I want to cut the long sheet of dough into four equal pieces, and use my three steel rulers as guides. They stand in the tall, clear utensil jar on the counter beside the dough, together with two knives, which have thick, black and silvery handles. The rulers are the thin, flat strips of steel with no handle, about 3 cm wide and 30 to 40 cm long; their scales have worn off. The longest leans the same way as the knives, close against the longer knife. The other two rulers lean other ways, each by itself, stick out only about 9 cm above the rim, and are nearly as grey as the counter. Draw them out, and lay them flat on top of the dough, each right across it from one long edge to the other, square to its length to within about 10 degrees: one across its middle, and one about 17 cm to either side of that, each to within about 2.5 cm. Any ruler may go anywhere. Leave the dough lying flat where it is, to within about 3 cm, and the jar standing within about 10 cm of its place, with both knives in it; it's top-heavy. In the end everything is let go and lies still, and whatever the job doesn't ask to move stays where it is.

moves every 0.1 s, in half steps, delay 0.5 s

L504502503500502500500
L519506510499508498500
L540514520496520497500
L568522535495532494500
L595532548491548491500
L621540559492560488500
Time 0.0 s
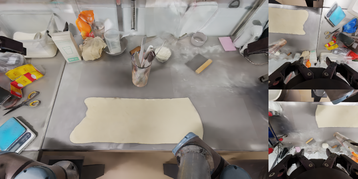C563 R595588325500589546400499501087 L398589325498588548400499498087

L646546569493574486500
L667550574495584482500
L684552576498592479500
L696554574502600474500
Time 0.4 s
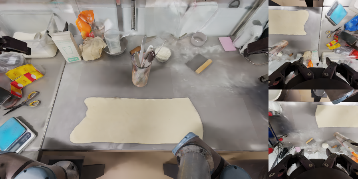C563 R595588325500589546400499501087 L403591328503589546400500507087

L703554570508604471500
L705554565514608466500
L704552559519608463500
L699548550525608458500
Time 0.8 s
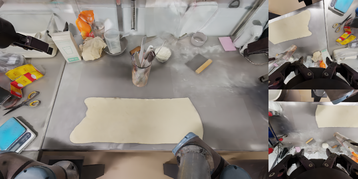C563 R595588325500589546400499501087 L421596336522589539407507537087

L689544544531604455500
L678540534533598451500
L662536526537592449500
L645532519537584449500
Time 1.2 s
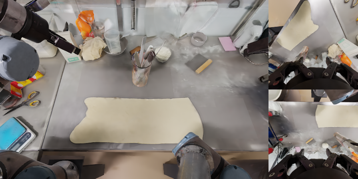C563 R595588325500589546400499501087 L445603345548584526434515573087

L626528513537576449500
L607524507536566452500
L589520503535556455500
L572518501531546459500
